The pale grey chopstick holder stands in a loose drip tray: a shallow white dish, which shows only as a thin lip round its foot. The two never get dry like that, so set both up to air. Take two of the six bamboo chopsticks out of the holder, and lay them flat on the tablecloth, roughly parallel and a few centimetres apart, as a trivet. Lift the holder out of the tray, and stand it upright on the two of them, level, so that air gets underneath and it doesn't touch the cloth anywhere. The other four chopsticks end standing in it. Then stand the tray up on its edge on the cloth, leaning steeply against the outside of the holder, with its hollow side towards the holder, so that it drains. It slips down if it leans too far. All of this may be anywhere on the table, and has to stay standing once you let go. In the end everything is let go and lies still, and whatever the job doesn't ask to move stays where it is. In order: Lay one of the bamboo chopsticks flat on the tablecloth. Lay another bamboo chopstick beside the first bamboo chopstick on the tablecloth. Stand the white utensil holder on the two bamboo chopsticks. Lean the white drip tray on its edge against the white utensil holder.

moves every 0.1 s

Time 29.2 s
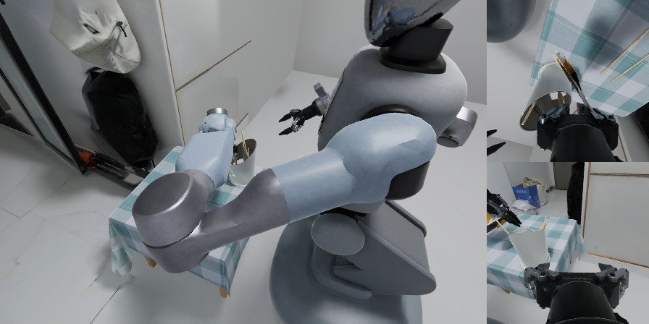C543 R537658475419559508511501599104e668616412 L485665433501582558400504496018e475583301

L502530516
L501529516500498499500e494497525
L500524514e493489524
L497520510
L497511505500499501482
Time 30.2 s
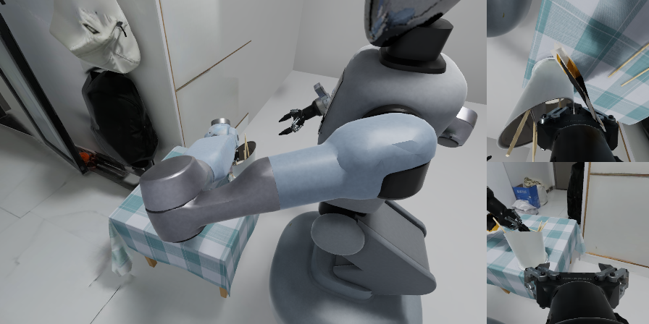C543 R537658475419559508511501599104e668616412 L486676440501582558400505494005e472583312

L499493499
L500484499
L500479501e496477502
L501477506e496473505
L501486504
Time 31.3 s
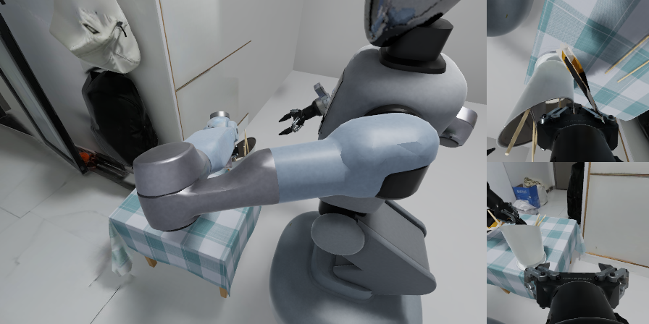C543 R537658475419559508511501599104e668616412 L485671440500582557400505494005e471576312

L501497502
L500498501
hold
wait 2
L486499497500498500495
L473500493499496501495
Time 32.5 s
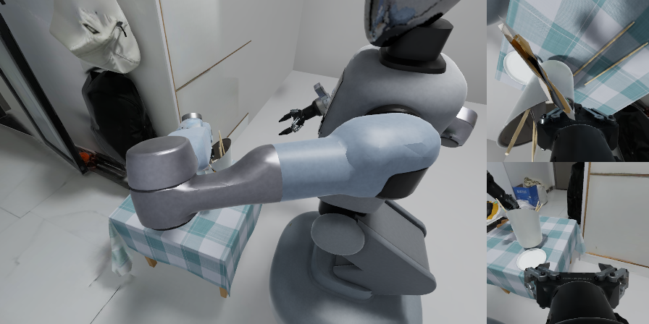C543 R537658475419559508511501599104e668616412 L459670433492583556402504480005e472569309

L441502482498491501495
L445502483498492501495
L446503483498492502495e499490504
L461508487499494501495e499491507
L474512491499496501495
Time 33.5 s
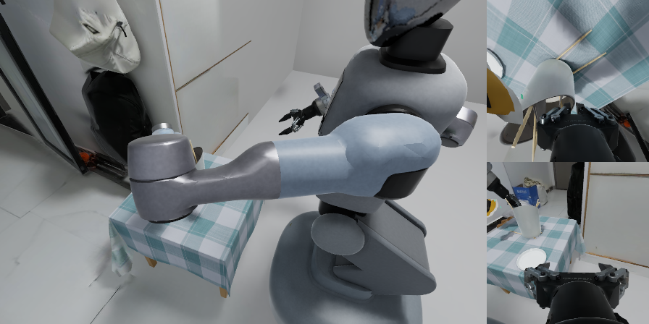C543 R537658475419559508511501599104e668616412 L435675427484583553405502468015e471569311

L499503497
L498503496
L499503497
L499503497
L500502498
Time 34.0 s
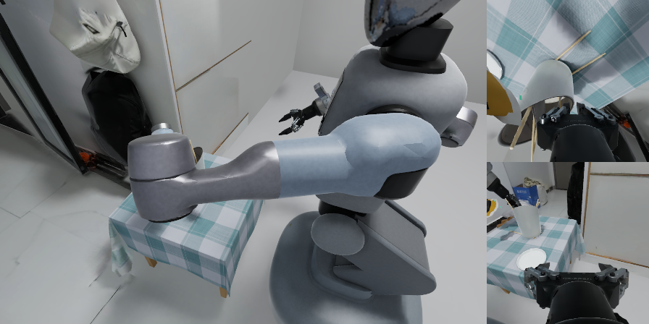C543 R537658475419559508511501599104e668616412 L434676426484584552405502468017e471568310

hold
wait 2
R495506490501496502491 L502490493
R490513480501493504491 L504479487
R484526462501488506474e508489513 L502469481502500501500
R480533452502484507479e507491521 L501466479503500501500
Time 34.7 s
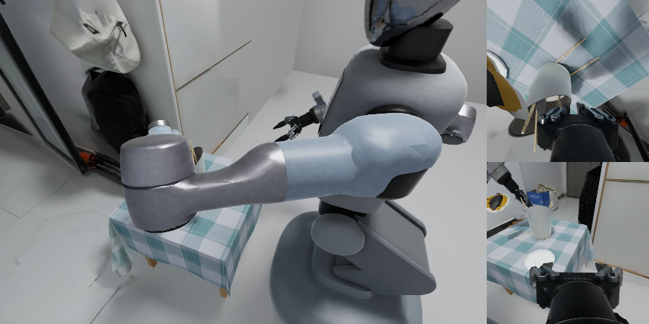C543 R531663465414552499497497600086e669615415 L434668420483583552405502468017e473565302

R479540444501482507467 L485469471508500502500
R477539446501482508477 L472472466513501503500e515492456
R476538445502482508466e487518523 L465479460513499504500e516498457
R476537447502482508477e483522525 L466481463511499504500
R479534451501483508471 L476486475508499503500
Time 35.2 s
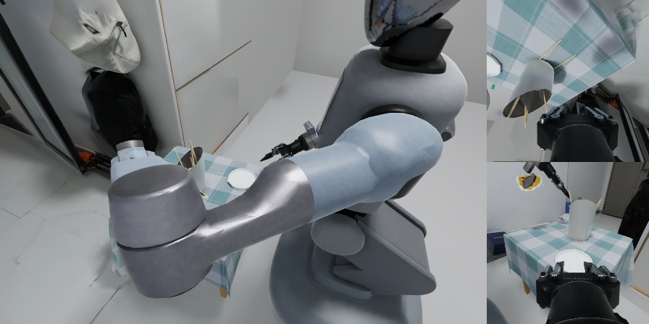C543 R519681437412539473466490594040e664621425 L421656404479571568405502469017e479562284

R482531458501486507482 L482491481505499502500
R487523471501490504483 L494495493503500500500
R491516480501493502491 L496499497
R495507492501497501495
R499503497
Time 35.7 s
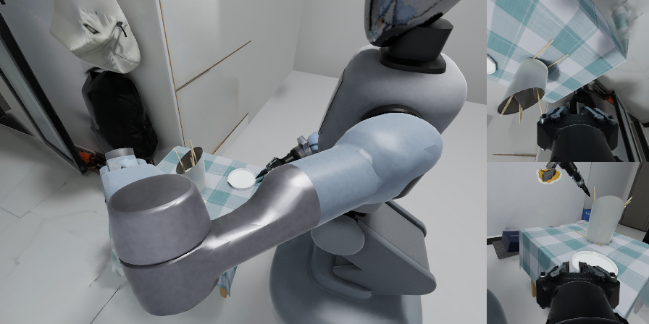C543 R514689426414534462455486588020e657629428 L418654401478568570405502468017e481562281

hold
hold
R488504494
R476508489
R472509487
R476510490
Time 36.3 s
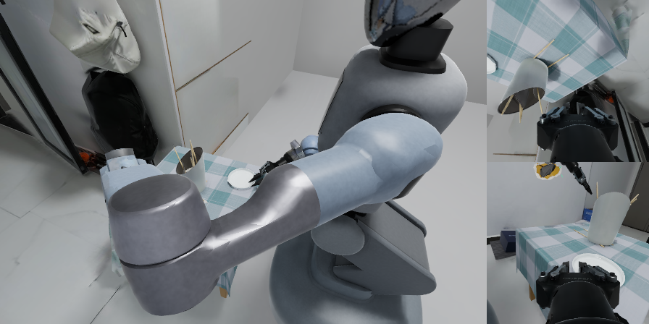C543 R506692423414534462455486588020e652634428 L418654401479568570405503468017e481562281

R482511492e486510507
R485511493e489508509
R493508496500500500479
R498503499500500500479
R500500500500500500487
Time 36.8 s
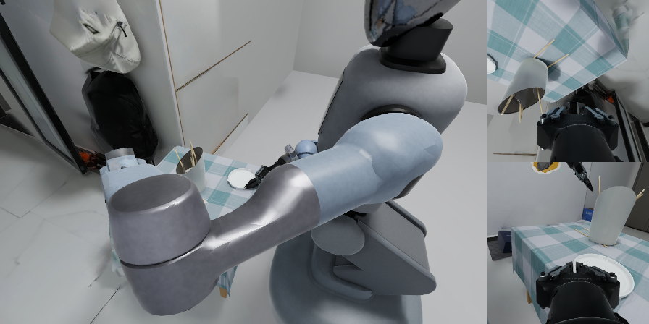C543 R501695421414534462455486588007e648637430 L418654401479568570405503468017e481562281

R501501500500500500493
R501501500500500500493
R501501500500500500493
R501492500
R500483500
R499478500
R499479501
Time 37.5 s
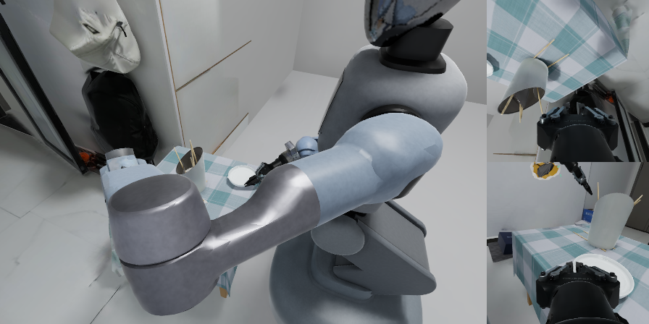C543 R502690421414534462455486588007e649636430 L418654401479568570405503468017e481562281

R500488500
R499494500e502498506
Re501499506
hold
hold
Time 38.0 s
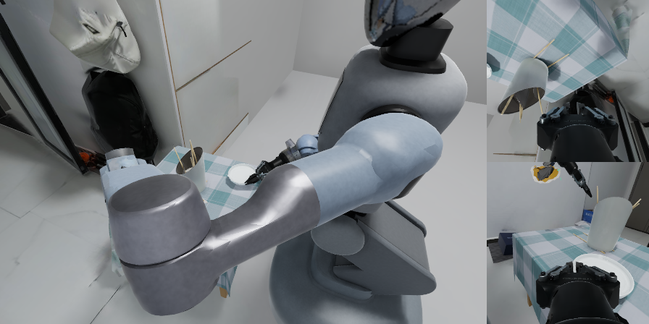C543 R502688421414534462455486588007e650635431 L418654401479568570405503468017e481562281

hold
hold
hold
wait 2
R492501506508498499493
R485501512517496498493
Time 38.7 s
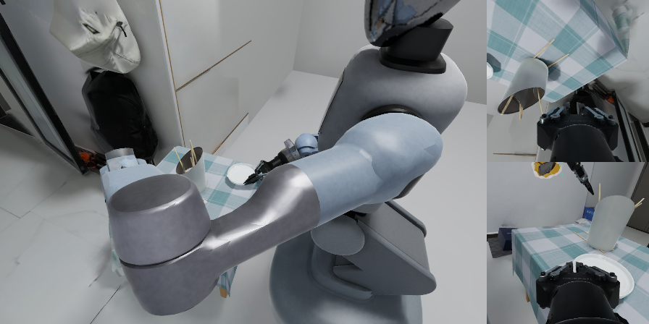C543 R500689422415539463453480586007e648636434 L418654401479568570405503468017e481562281

R471497521529494497493
R463496526537492497493
R457491528540491498493
R458494527540491497493
R458495525540490496493
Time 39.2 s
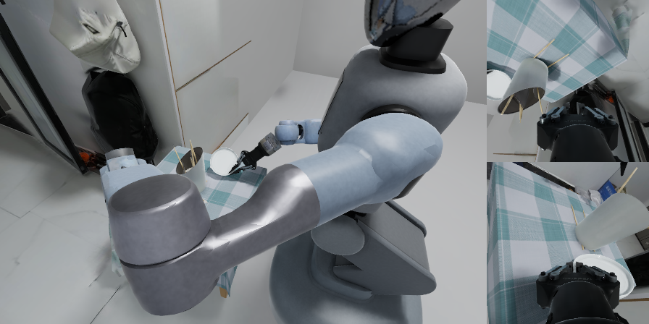C543 R482690438423563488440436548005e630640452 L418654401479568570405503468017e481562281

R458496526541490496493
R458498528541491496500
R459500527540491495500
R460501528540491495500
R460501528540491495497e447503503
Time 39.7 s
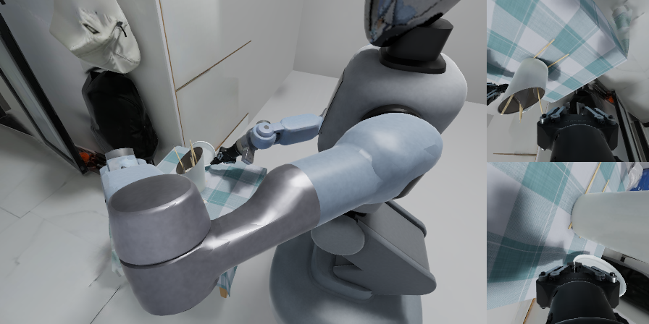C543 R462688454428564526432429484003e601641466 L418654401479568570405503468017e481562281

R468504520534493495497e459505494
R476506512526495496497
R486509505516497497497
R491510498507498498497
R496511492
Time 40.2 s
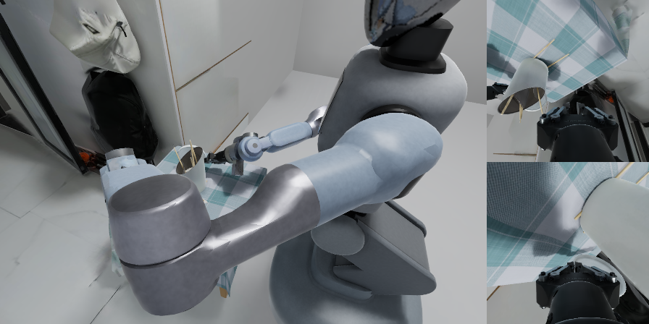C543 R453690457428556541431442457003e588642464 L418654401479568570405503468017e481562281

R498510490e499508485
R499510488e500509483
R501511489
R501507495
R501504498
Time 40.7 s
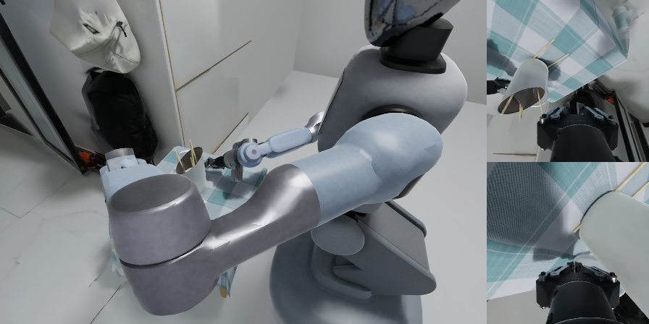C543 R452693453428556541431442457003e588645459 L418654401479568570405503468017e481562281

R501504499500500499515
R502504499500500499515
R501503499500500499513
R500500499500500500505
hold
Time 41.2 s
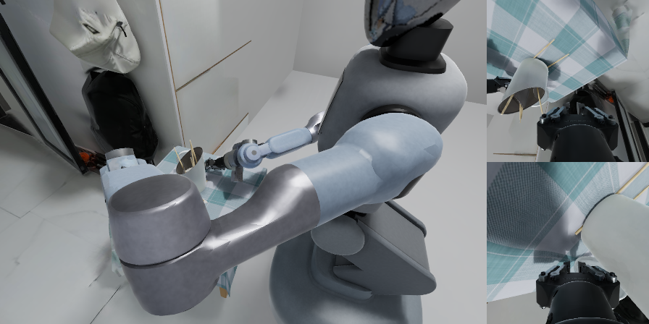C543 R452694453428556541430443457017e588645459 L418654401479568570405503468017e481562281

hold
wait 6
R500500500500500500483
R500500500500500500483
R500500500500500500489
hold
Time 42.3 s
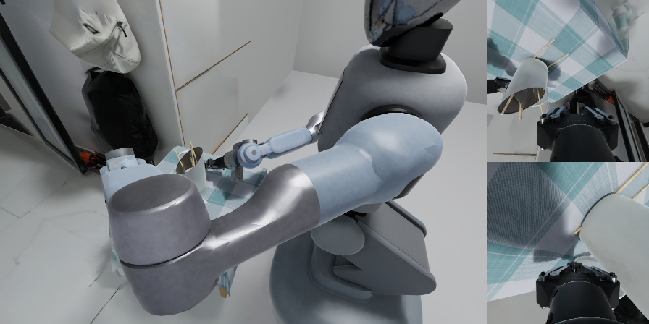C543 R452693453428556541431442457002e588645459 L418654401479568570405503468017e481562281

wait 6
R500499503
R499497505
R499497504
R499497503
R499497501
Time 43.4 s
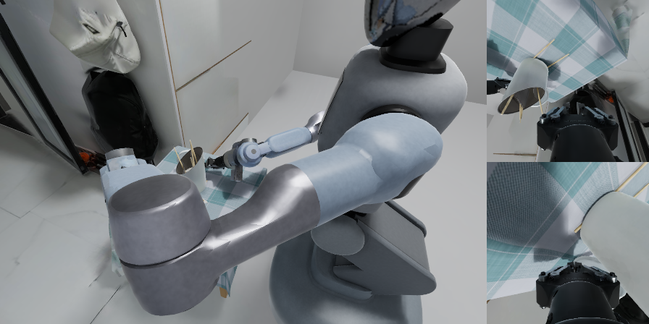C543 R452693454428557541430443457002e588644459 L418654401479568570405503468017e481562281

R499497501
R499498501
R499498501
R499498500
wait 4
R500500499502498500498
R501501499504496501498
R502502499505494500498
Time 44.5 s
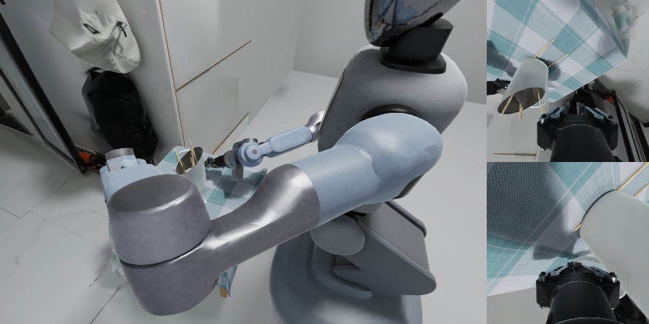C543 R452692454426554540432444452002e589644460 L418654401479568570405503468017e481562281

R504504499505494500498
R503502499506494500498
R503503498506494500498
R502503497505494500498
R503503498504495500498
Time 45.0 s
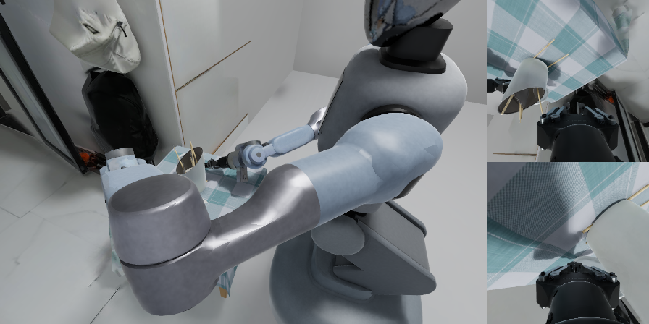C543 R452693454422550538438448441002e591642464 L418654401479568570405503468017e481562281

R503503499503497500498
R502502499
R501502499
R501502500
R501502500
R501502500
hold
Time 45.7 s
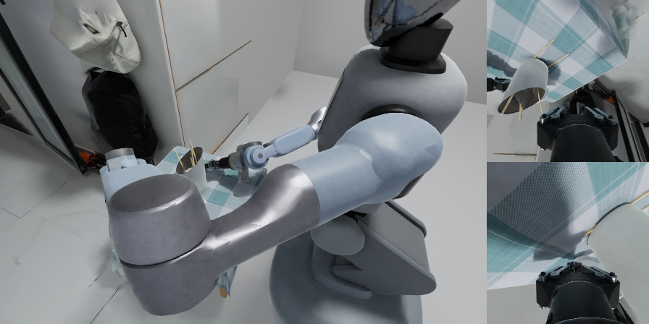C543 R453693453421549537439449439002e592642465 L418654401479568570405503468017e481562281

hold
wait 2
R500500500500500500514
R500500500500500500511
R500500500500500500509
hold
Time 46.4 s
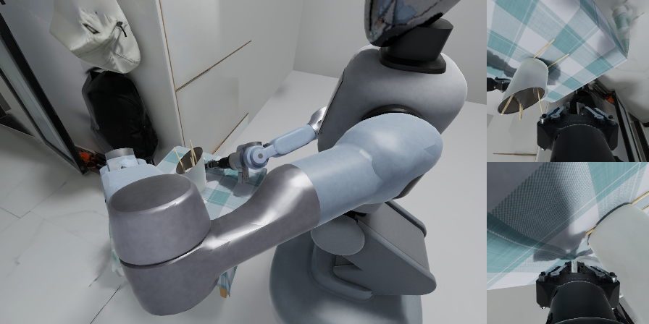C543 R453693453421549537439449439012e592642465 L418654401479568570405503468017e481562281

hold
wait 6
R508495496
R515491493
R520487489
R521485489
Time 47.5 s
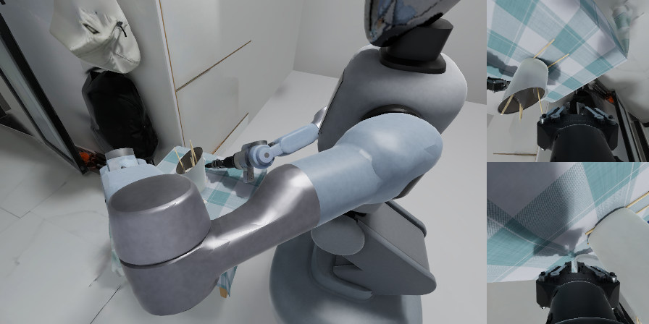C543 R459690451422549538439450439012e596641466 L418654401479568570405503468017e481562281

R528479489499500500516
R535474489499500500516
R538471488499500501527
R538472488499499501519
R529479490499499500519
